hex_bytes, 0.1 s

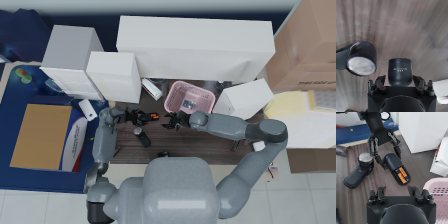R -26 1289 385, -61 76 21, 33 0 94, 59. L -143 1341 415, 60 78 17, -28 1 96, 72. Camera 1384, 0 95 32, 100 0 0

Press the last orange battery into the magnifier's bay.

8008008008008008005577FE7FA8028047F180722B
